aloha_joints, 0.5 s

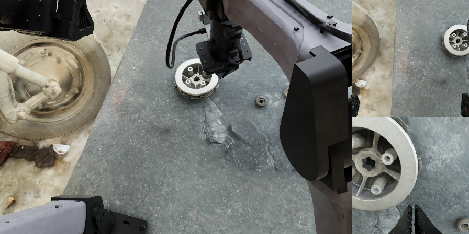R joints 33 133 118 -73 0 6, 387 32 67, 3 3 -100, 45 -90 -1, 6. L joints 12 77 99 -85 6 10, 273 263 311, 46 0 -89, 1 -100 0, 94. Camera 53 0 568, 37 20 -91, 24 -96 -11
[0.210, 1.346, 1.733, -1.479, 0.097, 0.173, 1.00, 0.572, 2.317, 2.063, -1.270, -0.002, 0.103, 0.06]

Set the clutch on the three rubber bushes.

[0.210, 1.346, 1.732, -1.479, 0.097, 0.173, 1.00, 0.638, 2.490, 2.389, -1.438, 0.004, -0.091, 0.06]
